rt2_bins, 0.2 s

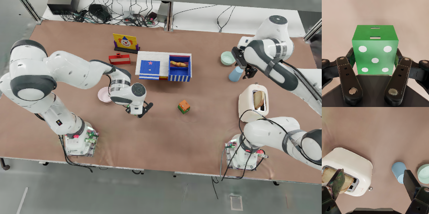R 335 -417 346, 0 0 -100, 92 39 0, 85. L 173 195 88, 14 20 -97, -81 58 0, 60. Camera -292 -4 1190, 40 2 -92, 8 -100 2

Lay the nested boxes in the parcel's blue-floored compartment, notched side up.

0 128 128 128 128 128 128 0 133 107 133 128 131 124 196
